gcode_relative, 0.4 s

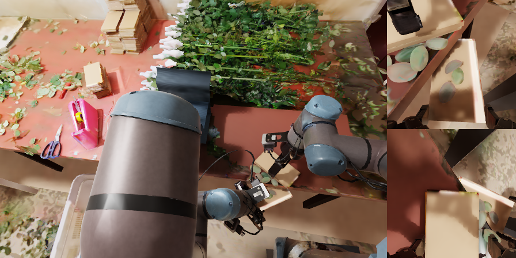R 312 -170 19, -19 17 -97, -73 63 25, 87. L 198 -97 -43, 20 -40 -89, -90 -45 0, 78. Camera 51 27 781, 47 14 -87, 9 -99 -11

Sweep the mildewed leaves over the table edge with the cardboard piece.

T1 G91 G1 X-4.9 Y4.4 Z-0.1 A0.0 B0.0 C0.0 S87.6
T2 G91 G1 X1.2 Y9.3 Z0.5 A0.0 B0.0 C0.0 S37.2
